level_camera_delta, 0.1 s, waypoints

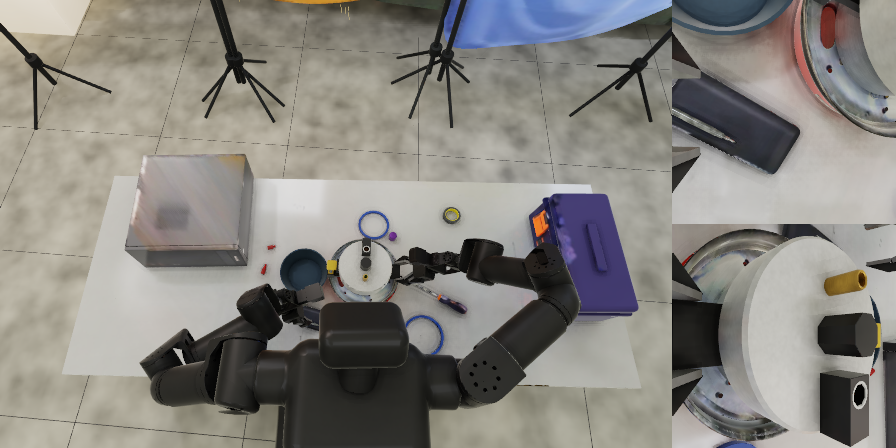R 208 1300 364, -70 71 4, 6 0 100, 52. L -104 1310 229, 36 93 -1, 24 -10 -97, 53. Camera 1404, 0 92 38, 100 0 0

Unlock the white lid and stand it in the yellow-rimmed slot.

R500500500499499501459 L499473517496469484501
